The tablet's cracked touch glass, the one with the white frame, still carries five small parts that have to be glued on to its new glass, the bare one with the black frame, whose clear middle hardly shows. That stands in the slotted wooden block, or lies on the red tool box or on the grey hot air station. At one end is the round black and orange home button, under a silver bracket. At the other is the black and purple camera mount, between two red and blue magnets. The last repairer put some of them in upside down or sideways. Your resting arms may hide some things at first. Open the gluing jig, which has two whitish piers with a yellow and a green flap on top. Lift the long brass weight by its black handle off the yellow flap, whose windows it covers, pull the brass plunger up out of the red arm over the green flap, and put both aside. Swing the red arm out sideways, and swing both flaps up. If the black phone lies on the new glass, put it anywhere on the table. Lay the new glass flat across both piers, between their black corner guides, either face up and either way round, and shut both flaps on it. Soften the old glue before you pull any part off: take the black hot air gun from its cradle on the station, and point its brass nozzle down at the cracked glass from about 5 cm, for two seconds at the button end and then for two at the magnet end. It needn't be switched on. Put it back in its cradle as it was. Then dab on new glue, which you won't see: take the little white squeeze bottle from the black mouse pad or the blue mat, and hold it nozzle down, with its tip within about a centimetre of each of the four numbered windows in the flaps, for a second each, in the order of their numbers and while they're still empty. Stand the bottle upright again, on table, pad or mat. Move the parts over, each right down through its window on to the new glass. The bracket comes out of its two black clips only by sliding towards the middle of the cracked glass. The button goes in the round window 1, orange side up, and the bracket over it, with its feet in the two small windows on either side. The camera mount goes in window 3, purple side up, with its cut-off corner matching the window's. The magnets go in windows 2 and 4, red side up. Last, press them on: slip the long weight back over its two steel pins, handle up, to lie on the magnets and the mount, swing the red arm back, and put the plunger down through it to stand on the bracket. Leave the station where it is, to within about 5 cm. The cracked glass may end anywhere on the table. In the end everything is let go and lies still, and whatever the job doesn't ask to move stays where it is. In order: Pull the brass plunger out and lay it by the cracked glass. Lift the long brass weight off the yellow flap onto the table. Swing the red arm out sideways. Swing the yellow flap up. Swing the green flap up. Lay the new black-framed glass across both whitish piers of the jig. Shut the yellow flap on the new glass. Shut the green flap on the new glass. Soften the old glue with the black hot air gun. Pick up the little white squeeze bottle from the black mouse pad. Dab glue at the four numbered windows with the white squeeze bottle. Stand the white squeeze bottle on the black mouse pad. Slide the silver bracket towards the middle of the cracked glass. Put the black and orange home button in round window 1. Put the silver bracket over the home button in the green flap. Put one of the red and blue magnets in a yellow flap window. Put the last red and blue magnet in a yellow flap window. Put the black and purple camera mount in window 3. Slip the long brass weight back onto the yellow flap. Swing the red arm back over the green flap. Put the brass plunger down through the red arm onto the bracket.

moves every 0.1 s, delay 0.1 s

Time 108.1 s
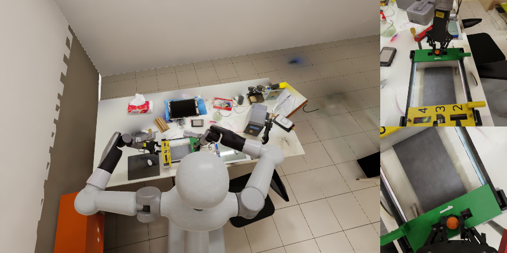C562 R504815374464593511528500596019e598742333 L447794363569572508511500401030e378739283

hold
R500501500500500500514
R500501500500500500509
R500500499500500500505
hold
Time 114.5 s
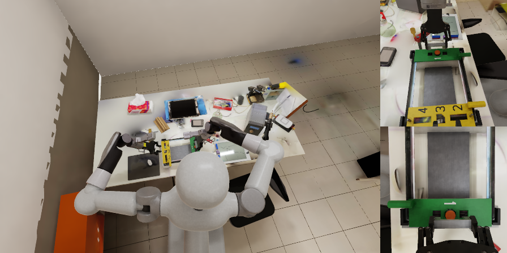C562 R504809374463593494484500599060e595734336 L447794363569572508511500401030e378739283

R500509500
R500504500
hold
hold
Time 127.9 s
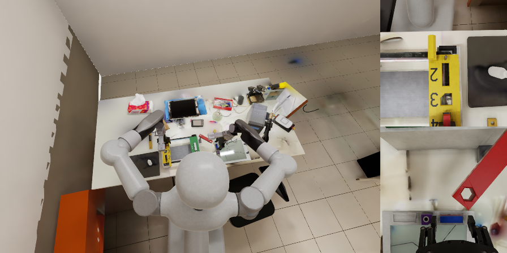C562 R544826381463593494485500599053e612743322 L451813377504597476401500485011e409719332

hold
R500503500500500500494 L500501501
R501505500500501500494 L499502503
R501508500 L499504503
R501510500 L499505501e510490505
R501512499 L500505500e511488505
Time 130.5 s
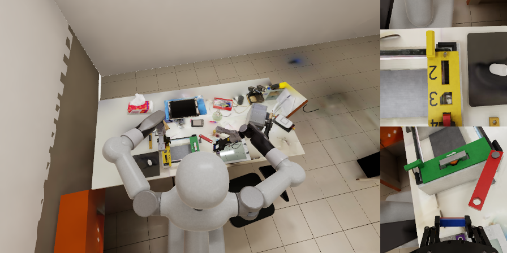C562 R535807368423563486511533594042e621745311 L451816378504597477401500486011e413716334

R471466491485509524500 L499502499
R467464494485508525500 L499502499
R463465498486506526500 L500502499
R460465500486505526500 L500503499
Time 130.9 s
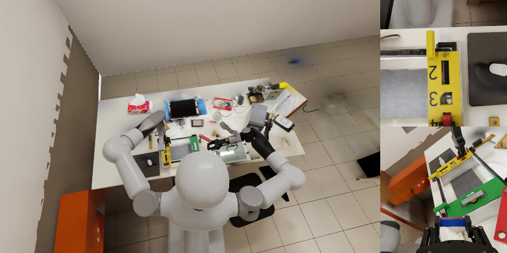C562 R523792366406533486506553585042e621749309 L451816378504597477401500486011e413716334

R457464502486504526500 L499503500
R457464503486504526500e480534505 L499502500
R455464505485504526500e476539505 L500502499
R455465505484504527500 L500503499
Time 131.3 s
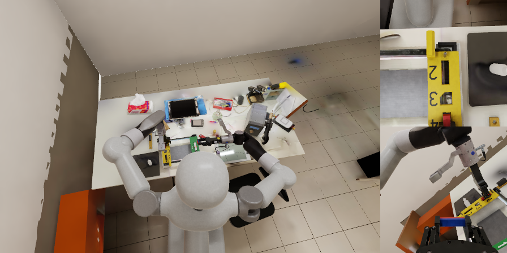C562 R506776368401493490488567573042e615759311 L451816378504597477401500486011e413716334

R465474503488503521500 L499503499
R475482502491502514500 L499502499
R489491503495501507500 L500502499
R497498501 L500502499
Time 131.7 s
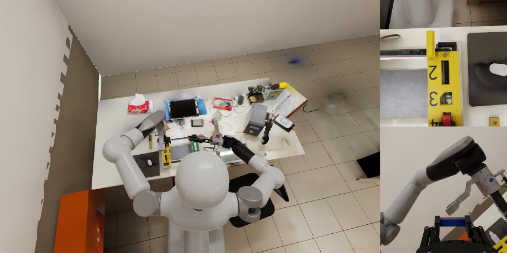C562 R493766369406466496472572563042e607769313 L451816378504597477401500486011e413716334

R501501502 L499502500
L499502500
L500503499
L500503499
L499502499
L499502499
L500502499
L500502499
L499502500
L499502500
L500503499
L500503499499500500514
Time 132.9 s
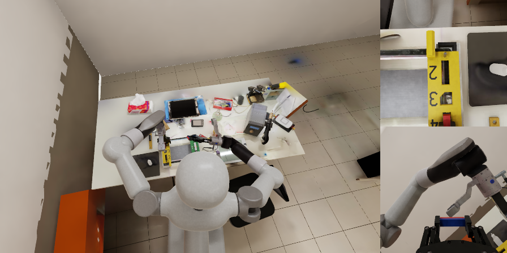C562 R493766369406465497471572563042e606770314 L451816378504597477401500486011e413716334

L499502499499500500509
L500502499499500500505
hold
hold
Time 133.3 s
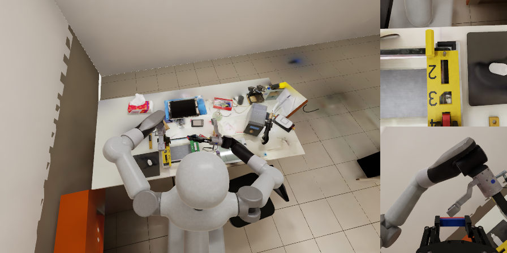C562 R493766369406465497471572563042e606770314 L451816379503597476401500486020e413716334

L500501498
L500494498
L500486498
L506475498501494491510
L510469496501490483510
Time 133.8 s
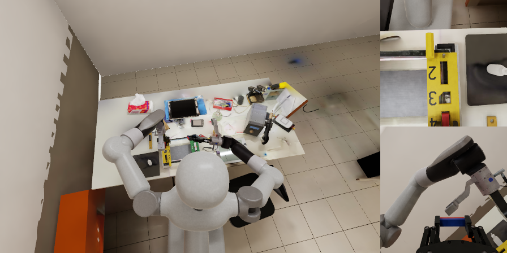C562 R493766369406465497471572563042e606770314 L452811377508597476401504484022e410715331

L511470494501486477507
L514473492501485474500
L513473491499484472500
L513472491499484472500
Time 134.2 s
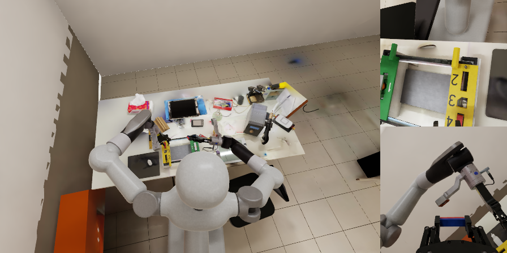C562 R493766369406465497471572563042e606770314 L456802375540589481411533467028e399715322

L513472490498484472500e468520463
L513472488497485472500e472523463
L513471489496485472500
L513470488496485472500
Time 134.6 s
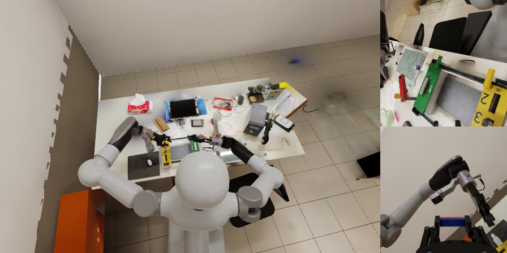C562 R493766369406465497471572563042e606770314 L462790371575566491440562449028e387721308

L512469487495485472500
L511468486494486472500
L511467487493487472500
L511467486492488472500
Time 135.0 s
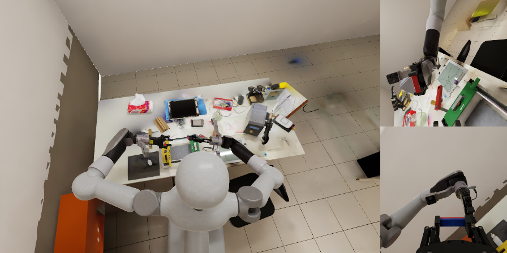C562 R493766369406465497471572563042e606770314 L468776367595530505480574436028e381726296

L516471488493491473500
L521474491494494473500
L530488499496498484500
L538502506498500495500e507514521
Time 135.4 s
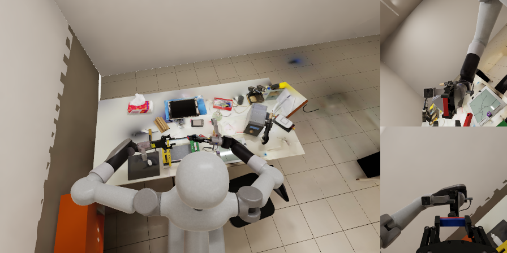C562 R493766369406465497471572563042e606770314 L475764364598495516516569430028e380730293

L532503507e507514518
L522503504
L511503502
L504500500
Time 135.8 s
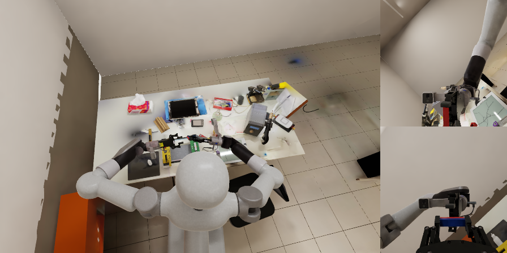C562 R493766369406465497471572563042e606770314 L486765367598492516517568429028e382733299

hold
hold
L506501503
L513502505
L515502505
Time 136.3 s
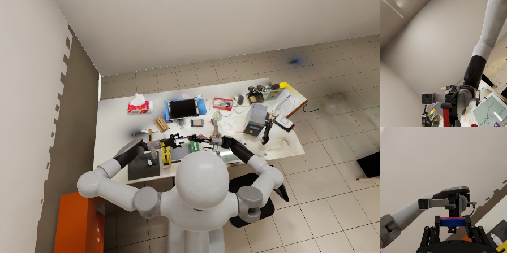C562 R493766369406465497471572563042e606770314 L488765367598492516517568429028e382733301

L513502505
L512502505
L512502504
L507502502500500500494
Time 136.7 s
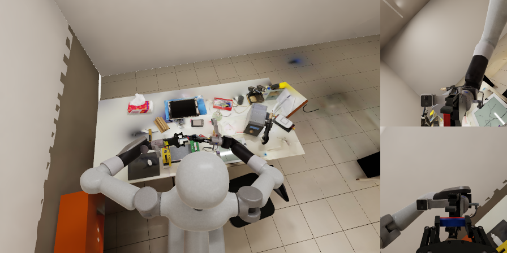C562 R493766369406465497471572563042e606770314 L493765369598492516517568429028e384734304

L502501501500500500494
L500501501500500501488
L500501501500500500488
L500500501500500500488
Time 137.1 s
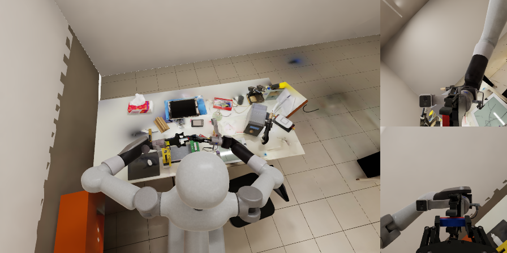C562 R493766369406465497471572563042e606770314 L494766369598492516517568429019e385735306

L500499501500500500491
L500500500500500500492
L500500500500500500493
L500500500500500500495
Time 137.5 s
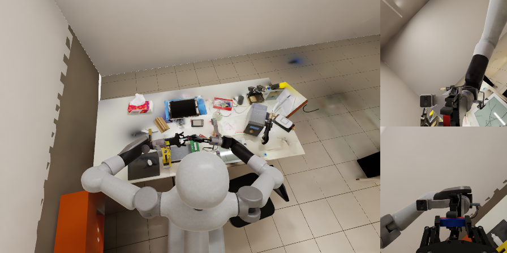C562 R493766369406465497471572562042e606770314 L494766370598492516517568429011e385735306

L500500500500500500495
L500500500500500500504
hold
hold
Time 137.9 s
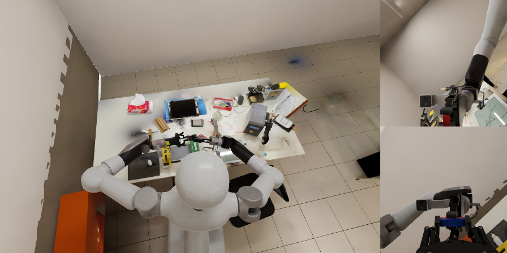C562 R493766369406465497471572562042e606770314 L494766370598492516517568429011e385735306

hold
R500500500500500500514
R500500500500500500512
R500500500500500500509
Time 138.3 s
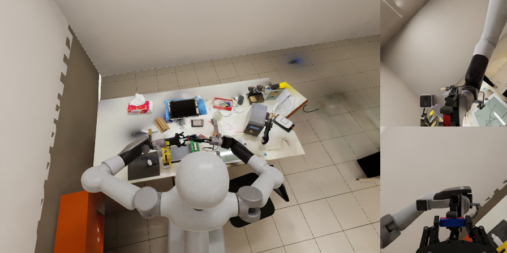C562 R493766369406465497471572562052e606770313 L494766370598492516517568429011e385735306

hold
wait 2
R510502503 L492502497501501502500
R520503507501500499500 L483503494501502505500
R522512507509498490494 L477514495505506515500
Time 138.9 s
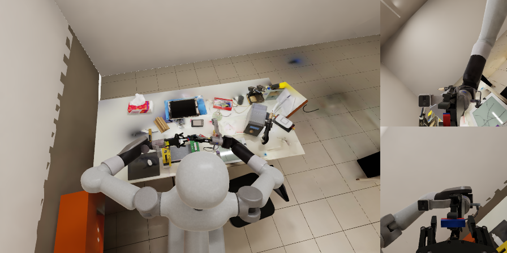C562 R495766370407465497470572562053e606769314 L492767368599495514514569429011e385734305

R518518505518495482494 L476523496509509523500
R514517504522494479488 L475525496510511527500
R512517504522494479488 L475526496509512528500
R512516503522494480488e503482509 L476524497508512528500
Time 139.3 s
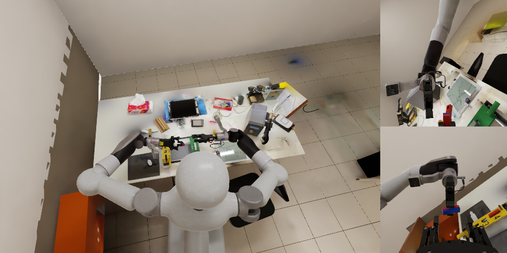C562 R502774371402491484482561577042e609762317 L483777364596527500479575437011e383730302

R512517503521494479488e503483507 L477524497507513528500e503495506
R512516503521494480488 L477523496506514528500e505496510
R512515502522493480488 L478523496505513527500
R511516502522493479488 L478522495504514527500
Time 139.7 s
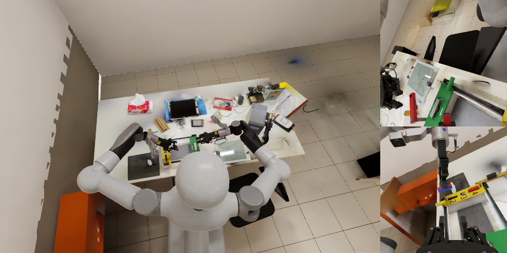C562 R507782372406527478490539592025e610754320 L472789362576564487439562452011e385727305

R511515502522493479488 L478521495504514528500
R511516502522493479489 L477522495503514529500
R512517502522493479491 L478521493502515528500
R509512501516494484494 L478522493501515528500
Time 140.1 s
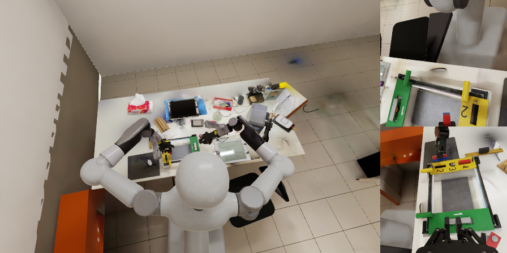C562 R512791373425564485487508599006e612746321 L460800359534591478408528472011e391721314

R506507500511496489495 L478522493501514529500e526480528
R503504500506498495500 L486522494501510519500e521483521
L493521496501506509500
L497520496500502504500
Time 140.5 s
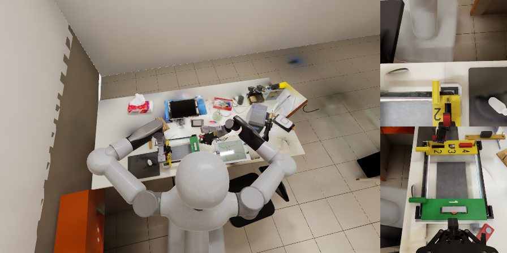C562 R513793373431572489484500599000e612743322 L454808357506597476401502485011e397717322

L500518495
L501511497e505494504
L500504498e504491502
hold
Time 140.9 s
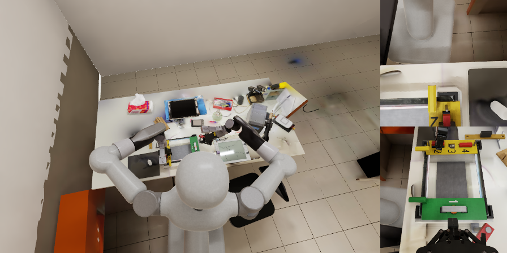C562 R513793373431572489484500599000e613743322 L454814356503597476401500486011e399717324

hold
hold
hold
L502500498
L502500497500499499500
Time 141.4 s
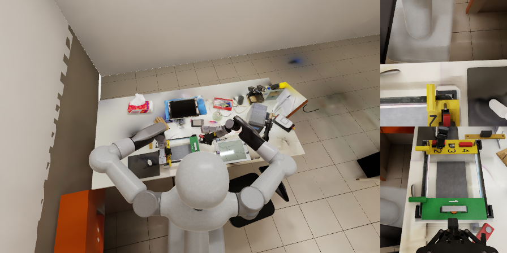C562 R513793373431572489484500599000e613743322 L454814356503597476401500486011e400715324

L502501498
L500501499e505488502
L500503499e507488503
L499503500
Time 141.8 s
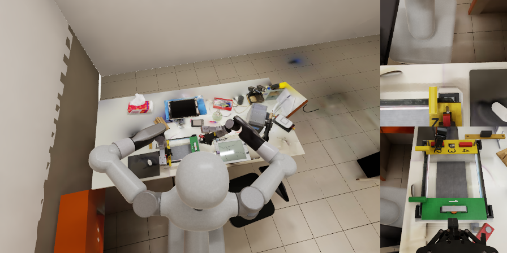C562 R513793373431572489484500599000e613743322 L454814355504597476401500485011e400714324

L500504500
L500505500
L500505500
L500504500
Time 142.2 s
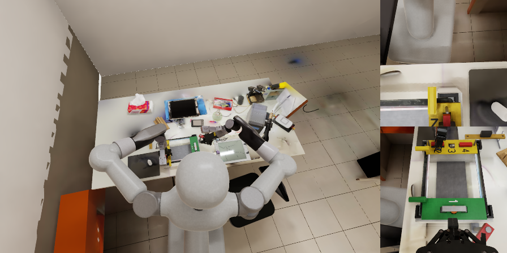C562 R513793373431572489484500599000e613743322 L454815355504597476401500485011e401713324

hold
hold
R508502507500502498500 L500501500500500500514
R515505514500504496500 L500501500500500500508
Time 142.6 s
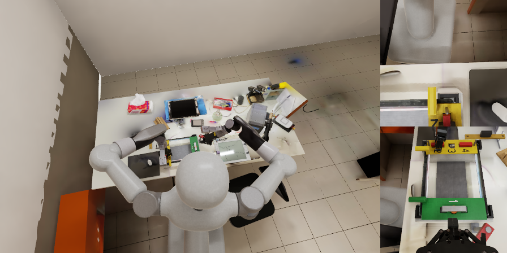C562 R514793373431572489484500599000e613742322 L454815355504597476401500485012e401713324

R525508524500506494500 L500493500500500500505
R531509529500507493500 L500485500
R533509532500508492500 L517475504501493496512
R533509532500508492500 L534470508502487493512
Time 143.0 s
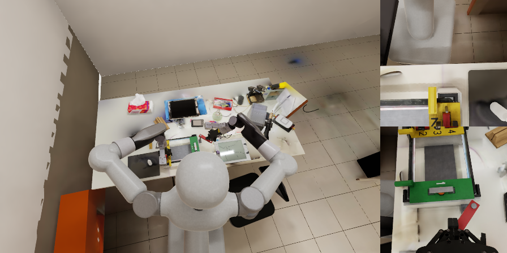C562 R524797383437578495492500600000e612741322 L456812355505597476401501483021e401712324

R532509532500507492500 L549474509502480490508
R532509532500507492500 L558480508501476488500
R531508531500507493500 L563486505499474487500
R530509531500507493500 L564490502497473488500
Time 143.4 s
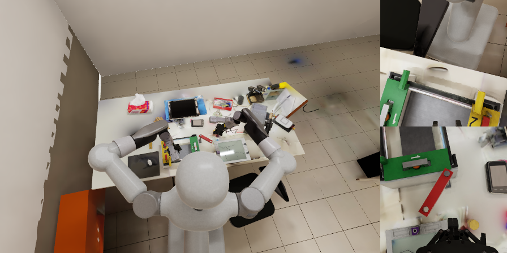C562 R540801397448585502504500600000e610739325 L480802359530594484416518449030e403710325

R523507524500506494500 L565496499495473491500
R515504517500504496500 L565499498494473492500
R507502508 L566505496495475494500e523521522
R502501503e498491503 L565509496496476497500e529528525
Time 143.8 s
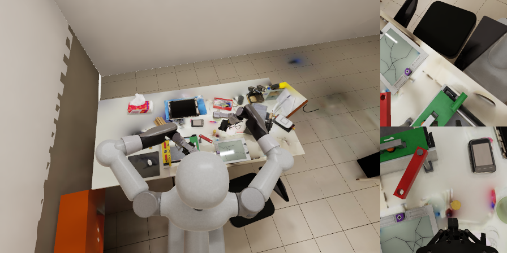C562 R547803404453588505510500599000e607737327 L503801360544589493442523422030e409713330

Re499489502 L566514496495477499500
L565518498496478500500
L563523503495478503500
L562526505493477505500
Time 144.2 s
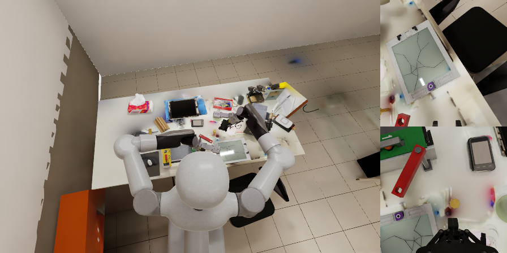C562 R548803404454588505510500599000e607735328 L528807362545589506474519405030e426725340

L554527510489475504500e561548509
L546528511485474502500e555546500
Re499492501 L527531513488481500500
Re499491501 L514532511493490500500
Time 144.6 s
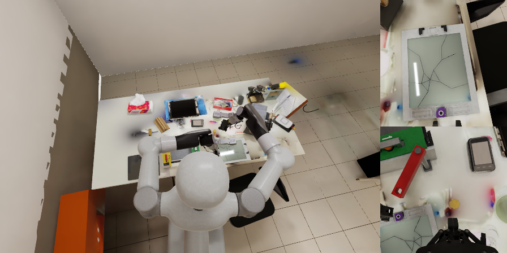C562 R547803404453588505510500599000e607734328 L547817367538592507508505400030e448740344

L503526509497496500500
L500518504
L498509503
L499504502e502496501
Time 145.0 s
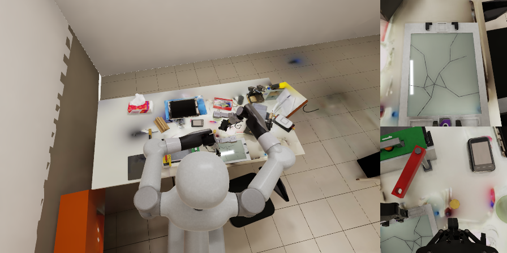C562 R548803404453588505510500599000e607733328 L549826370537593505514500401030e453745343

Le502495501
hold
hold
hold
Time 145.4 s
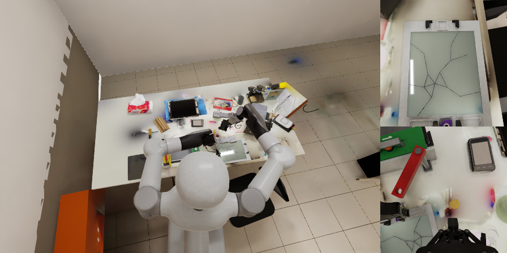C562 R547803404453588505510500599000e607733328 L549827370537593505513500401030e453745343

hold
L499505500
L497510500
L497512499
L498512500
L499508501500501501494
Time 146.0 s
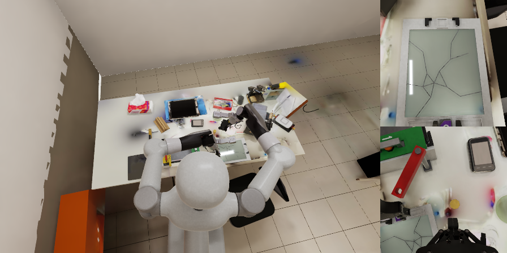C562 R547803404453588505510500599000e607733328 L549830370538592505514500401030e454745343

L499504500500501501494
L500501501500500500488
L499500502501500500488
L499500501501500500488
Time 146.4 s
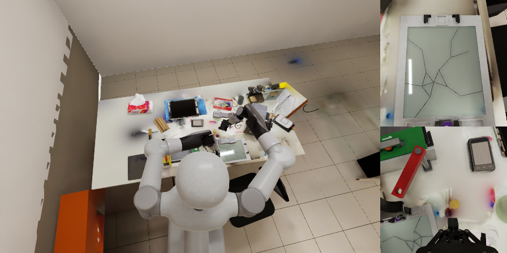C562 R547803404453588505510500599000e607733328 L549831370537593504513499401021e454746342

L499500501500500500489
L499500501500500500494
L499500501500500500494
L500496500501500500494
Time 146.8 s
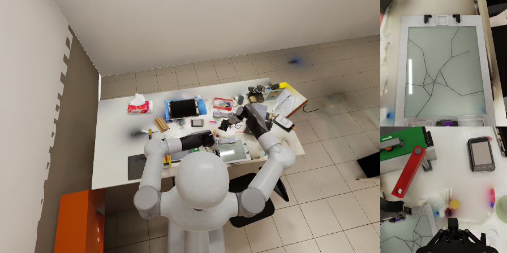C562 R547803404453588505510500599000e607732328 L549831370537593504513499401019e454746342

L500491500501500500504
Re499492501 L500478496
Re499491501 L500468492
L494463488504508500500e485472505
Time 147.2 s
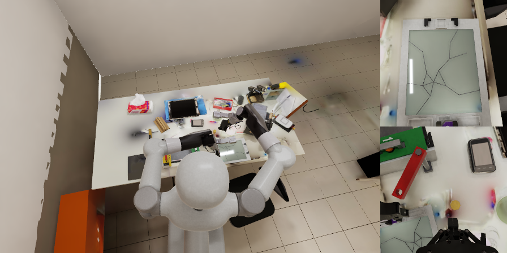C562 R547803404453588505510500599000e607731328 L549826369537593505513500401019e452743343

L487463486508516500500e479461506
L475468490511523501500
L467473493513527501500
L453476497510527500500
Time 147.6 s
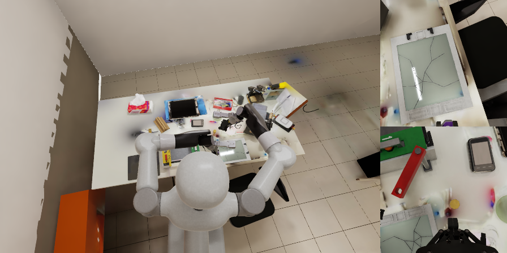C562 R547803404453588505510500599000e606730328 L543812363539592505488511401019e443729344

L443476498505527499500
R494498494500499501500e501493499 L436480504502525500500
R487496488500497503500e504493497 L435484506501523500500e453486481
R481493480500495504500 L434491508501522501500e457497481
